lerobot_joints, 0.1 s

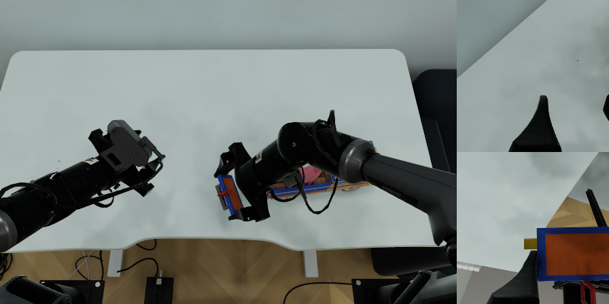R joints 41 97 -56 37 43 86, 196 -1 199, -10 50 -86, -94 -33 -8, 81. L joints -21 72 -22 49 -12 -24, 279 157 233, 66 -46 -59, -68 -70 -23, 60. Camera -3 6 854, 40 -1 -92, 0 -100 1
{"right_j1.pos": 41.4, "right_j2.pos": 97.1, "right_j3.pos": -55.9, "right_j4.pos": 36.5, "right_j5.pos": 42.5, "right_j6.pos": 85.6, "right_grip.pos": 81, "left_j1.pos": -20.9, "left_j2.pos": 72.0, "left_j3.pos": -21.9, "left_j4.pos": 49.3, "left_j5.pos": -12.1, "left_j6.pos": -24.4, "left_grip.pos": 60}

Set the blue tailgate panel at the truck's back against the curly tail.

{"right_j1.pos": 41.1, "right_j2.pos": 96.0, "right_j3.pos": -54.1, "right_j4.pos": 38.7, "right_j5.pos": 40.0, "right_j6.pos": 84.5, "right_grip.pos": 40, "left_j1.pos": -24.2, "left_j2.pos": 72.1, "left_j3.pos": -20.8, "left_j4.pos": 54.8, "left_j5.pos": -17.0, "left_j6.pos": -28.1, "left_grip.pos": 59}
